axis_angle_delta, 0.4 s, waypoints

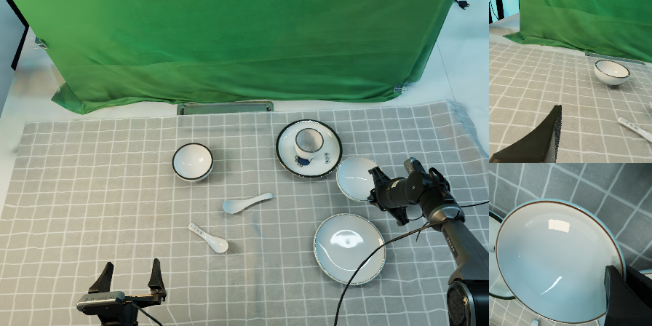R 365 -265 79, 26 16 -95, -84 -45 -30, 5. L 181 296 151, 97 1 -24, 5 -99 13, 99. Camera 30 37 971, 44 2 -90, 1 -100 -2

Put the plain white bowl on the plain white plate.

right position: 0.3 -0.2 1.0; rotation: -0.46 -0.84 0.29 1.2; gripper: 0.0
left position: 0.0 0.0 0.0
